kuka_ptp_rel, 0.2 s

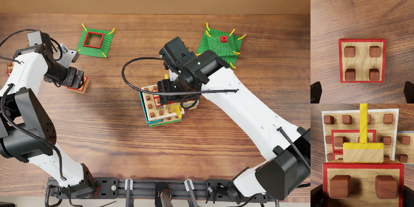R joints 38 95 86 -68 -4 25, 272 -29 182, 15 20 -97, 23 -96 -17, 63. L joints 16 107 78 -50 7 30, 375 342 80, 22 -7 -97, -23 -97 2, 85. Camera -7 14 837, 36 2 -93, 2 -100 -1

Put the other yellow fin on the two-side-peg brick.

R: PTP_REL {A1 -0.21, A2 2.98, A3 2.43, A4 0.83, A5 0.00, A6 0.20}
R: GRIP(22.8)
L: PTP_REL {A1 -0.04, A2 -0.05, A3 0.06, A4 -0.10, A5 -0.01, A6 -0.04}
L: GRIP(85.9)
